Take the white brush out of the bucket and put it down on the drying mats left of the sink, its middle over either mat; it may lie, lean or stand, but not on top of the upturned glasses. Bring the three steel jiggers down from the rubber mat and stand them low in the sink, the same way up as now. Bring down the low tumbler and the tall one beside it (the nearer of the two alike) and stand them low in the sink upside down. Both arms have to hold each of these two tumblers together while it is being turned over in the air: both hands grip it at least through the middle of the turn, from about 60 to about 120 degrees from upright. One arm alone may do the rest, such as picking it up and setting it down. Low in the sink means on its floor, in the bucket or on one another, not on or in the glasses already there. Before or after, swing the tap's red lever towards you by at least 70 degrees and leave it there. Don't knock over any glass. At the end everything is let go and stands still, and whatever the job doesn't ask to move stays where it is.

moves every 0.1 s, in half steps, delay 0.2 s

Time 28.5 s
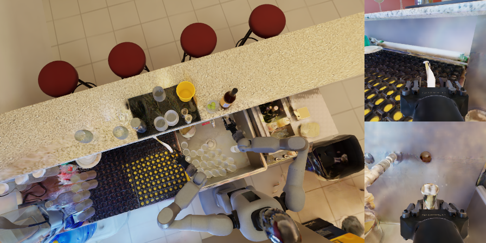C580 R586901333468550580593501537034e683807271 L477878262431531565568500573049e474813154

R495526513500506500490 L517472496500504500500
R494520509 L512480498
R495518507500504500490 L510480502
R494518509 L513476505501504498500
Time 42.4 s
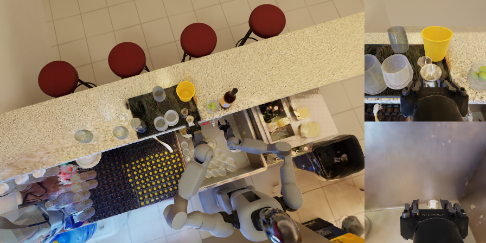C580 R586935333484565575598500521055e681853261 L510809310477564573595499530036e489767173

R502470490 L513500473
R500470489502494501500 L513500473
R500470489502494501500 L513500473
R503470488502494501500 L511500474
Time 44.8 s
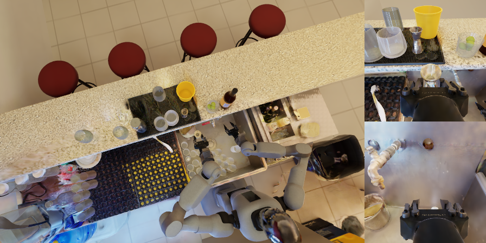C580 R590902320466560572591502541055e705838259 L523824289480564574596499527036e482775162

R502468490502496501500 L501534498e490524504
R501470487502494501500 L503532499500502500490e490526504
R503470488502494501500 L504532500
R504470491502496501500 L504532500500502500490
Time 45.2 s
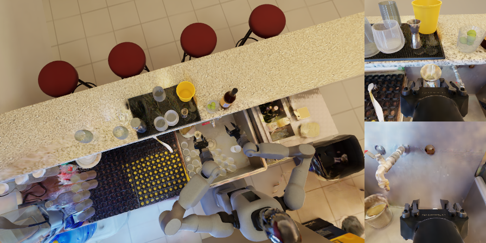C580 R591897317463559572590502544055e708835258 L524830289481564574597500525036e481778163

R500468489501494503500 L503534497
R501468487501494503500e519496490 L502534496498502499490
R504470491e517496490 L503532499
R501472487501496503500 L501534498498502499490
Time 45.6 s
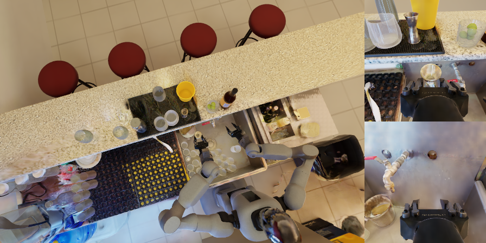C580 R592891315460558571588503548055e712833257 L525836289482564575597500524036e480780164

R501472487502494501500 L503534499
R500468489502494501500 L503534499
R498468488501494503500 L503532499500502500490e492524503
R500470489501494503500 L505532498e492526503
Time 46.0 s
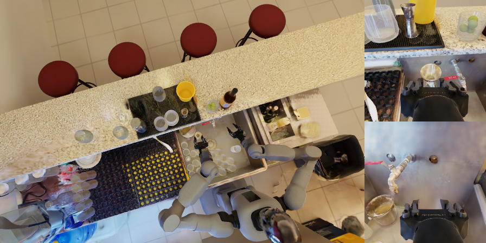C580 R592887313458558570587503550055e715832255 L525841289483564575597500523036e480782164

R499470491 L503534497
R497468492502494501500 L503532499500502500490
R495466491502494501500 L503532499
R497468490502494501500 L503534497498502499490
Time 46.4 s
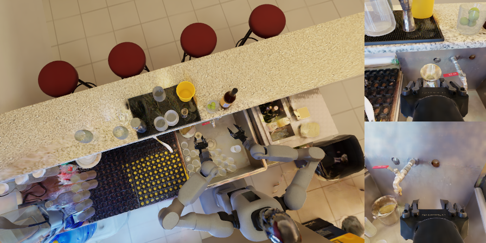C580 R592881311454557568584503554055e718829254 L526847290484564575598500521036e479786166

R496468490501494503500 L503532497
R495470491501494503500 L503534499498502499490
R491470494 L503534499
R490470494502494501500 L503534499500502500490
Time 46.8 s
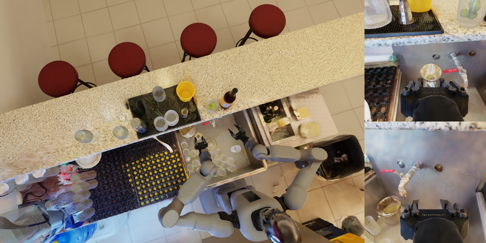C580 R592875309451556567582503557055e719827253 L527853290485564575598500520036e478787167

R489468491502494501500 L503532499e495522502
R490468492501494503500 L503534497
R488468493501494503500 L501532498498502499490
R489470495502494501500 L503530499
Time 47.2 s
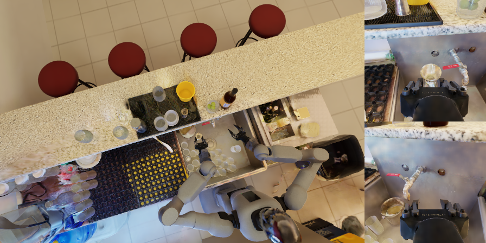C580 R590869307448555565580503560055e720825253 L528859290486564576598500518036e478790168

R487470495504494502500 L501532498
R486470492502494501500 L501534498500502500490
R488472493502494501500 L503534499
R483468495501494503500 L501534498
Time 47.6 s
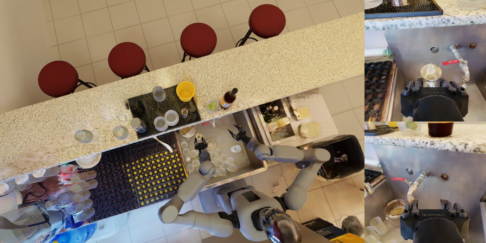C580 R588864306446554564577503563055e720823253 L529865290487564576599500517036e478792169

R481472494 L503532499498502499490
R480470496501496503500 L503532499e498520506
R480472496504494502500 L500532500e497522507
R482474497502494501500 L499532502500500500490
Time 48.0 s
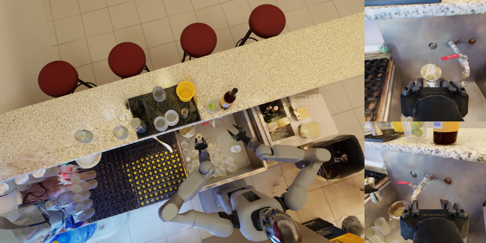C580 R585859305443554562575503566055e720821254 L530871290489564576599499515035e477794170

R480474496502494501500 L498530504
R479472498501494503500 L501532503500502500490
R477472497501494503500e490474509 L502532501
R479472498e489470511 L502534501497502501490
